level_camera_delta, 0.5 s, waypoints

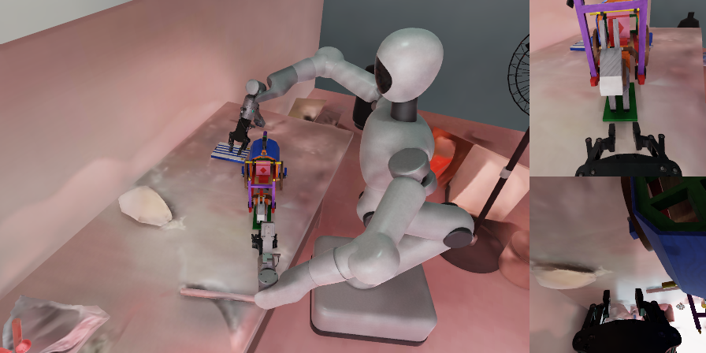R -120 811 1081, -33 84 -44, 85 6 -52, 34. L -3 953 758, -5 24 97, 100 3 4, 24. Camera 1016, 0 66 75, 100 0 0

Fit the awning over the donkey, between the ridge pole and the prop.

R468591682485546509501 L500500500500500500499
